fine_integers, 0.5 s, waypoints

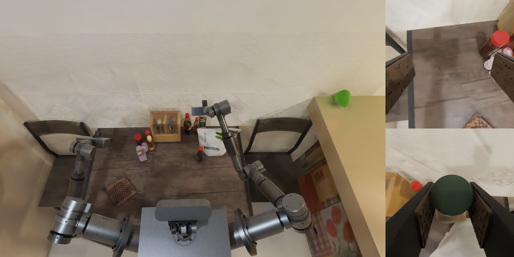R 653 -111 334, 64 4 -77, 6 -100 0, 29. L 510 463 253, 60 -8 -80, -13 -99 1, 78. Camera -159 -11 1397, 54 -3 -84, -3 -100 1
65340,-11138,33359,-29278,-875,-10643,2880,51040,46307,25295,29276,-1889,9791,7800

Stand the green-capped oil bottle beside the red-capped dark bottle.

69424,-15751,23975,-29239,-884,-10686,0,51040,46307,25295,29276,-1889,9791,7781
